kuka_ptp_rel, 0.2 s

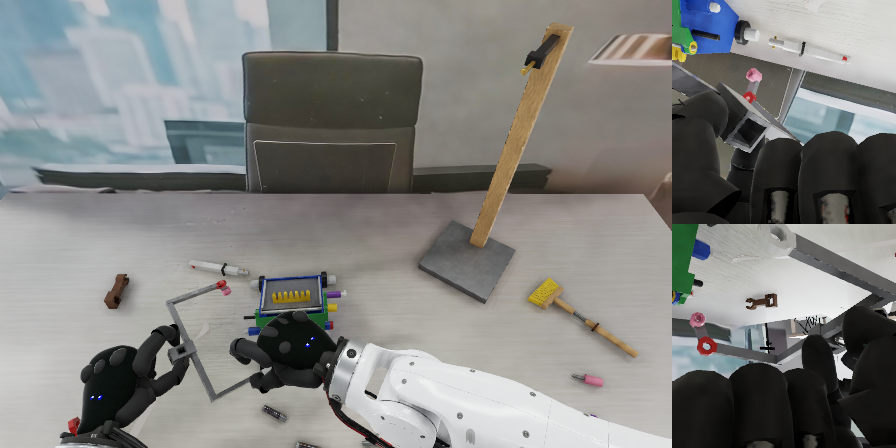R joints -61 -56 13 -93 -47 -4 -18, 346 106 123, -23 73 -64, -83 -49 -26, 15, tips -13 -136 189, -5 -155 188, -19 -117 104, -8 -115 99, 5 -116 88. L joints 127 -75 -90 -106 63 -5 26, 376 210 122, 58 -68 -45, 81 52 26, 17, tips -14 143 197, -11 163 190, -13 122 113, 1 121 103, 13 122 90. Camera 90 -16 695, 69 -1 -73, -2 -100 0

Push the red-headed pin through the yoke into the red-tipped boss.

R: PTP_REL {A1 -1.40, A2 2.00, A3 0.12, A4 -1.66, A5 0.55, A6 1.60, A7 -0.69}
R: GRIP(18.2)
L: PTP_REL {A1 0.04, A2 1.07, A3 0.17, A4 -0.26, A5 1.87, A6 -0.42, A7 0.39}
L: GRIP(0.0)
